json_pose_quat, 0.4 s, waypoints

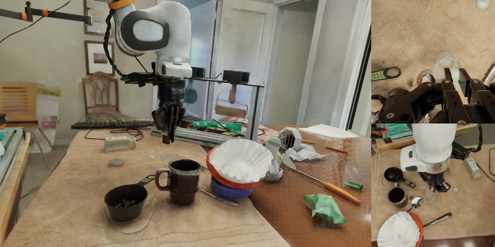R 461 -71 102, 0 -2 -100, 83 55 -1, 17. Camera 209 -652 295, 45 86 -22, 89 -45 7
{"arm": {"position": [0.461, -0.071, 0.102], "rotation": [0.002, 0.474, 0.881, -0.009], "gripper": 0.017}}

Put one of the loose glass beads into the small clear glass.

{"arm": {"position": [0.460, -0.075, 0.090], "rotation": [-0.001, 0.466, 0.885, 0.000], "gripper": 0.000}}
